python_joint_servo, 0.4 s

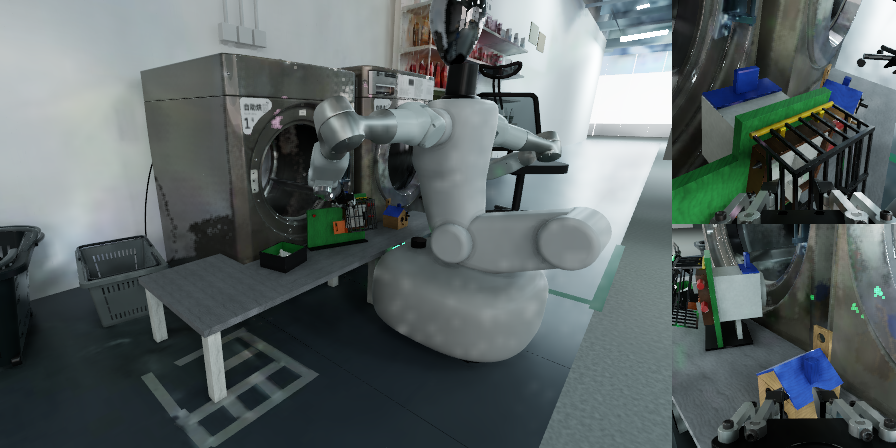R joints 56 -33 -113 99 50 16 -60, 307 -355 385, 55 75 -37, 81 -59 0, 29. L joints 29 0 35 -122 -66 7 28, 343 137 413, 29 -79 -53, -87 -45 20, 30. Camera -569 1156 758, 67 -68 -29, -71 -70 1
right.servo_j([0.974, -0.583, -1.981, 1.719, 0.867, 0.276, -1.041])
right.gripper.move(0.029)
left.servo_j([0.504, 0.004, 0.609, -2.122, -1.145, 0.118, 0.485])
left.gripper.move(0.030)

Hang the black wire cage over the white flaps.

left.servo_j([0.553, -0.003, 0.664, -2.093, -1.068, -0.078, 0.441])
left.gripper.move(0.010)
